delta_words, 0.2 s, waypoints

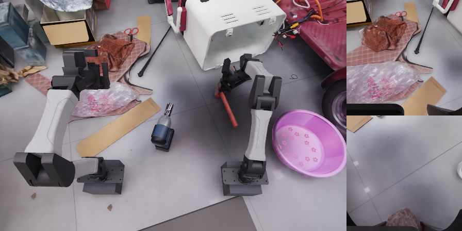R 295 924 666, -67 72 18, 29 2 96, 53. L -303 665 494, 3 67 74, 100 -2 -3, 74. Camera 1013, 1 89 46, 100 -1 0

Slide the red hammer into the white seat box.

R up 18 away 3 tipaway 1 cw 1 close 41 L right 0
